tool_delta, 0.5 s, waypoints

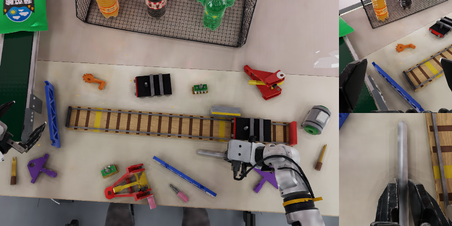R 160 834 102, -60 79 9, 14 -1 99, 11. L -324 658 172, 45 39 80, 83 14 -54, 82. Camera 850, 0 97 26, 100 0 0

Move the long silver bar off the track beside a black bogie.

R495497501500499502489 L500500500
